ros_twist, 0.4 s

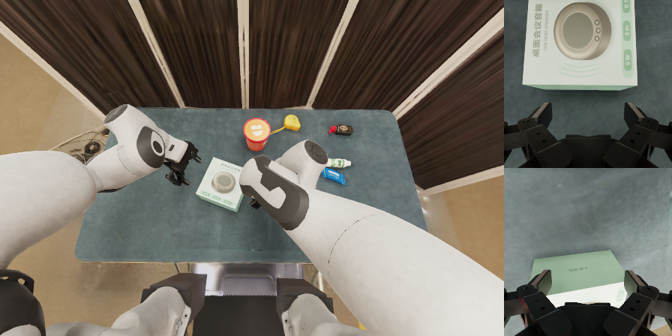R 403 -48 119, -9 40 -91, -93 31 23, 85. L 471 187 121, -11 -34 -93, -95 30 0, 85. Camera 228 -37 833, 35 1 -94, 4 -100 1

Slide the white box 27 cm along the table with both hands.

right_twist: {linear: {x: 0.001, y: -0.002, z: 0.005}, angular: {x: -0.01, y: 0.00, z: 0.02}}
right_gripper: {position: 0.085}
left_twist: {linear: {x: 0.000, y: 0.000, z: 0.004}, angular: {x: 0.01, y: 0.01, z: 0.00}}
left_gripper: {position: 0.085}
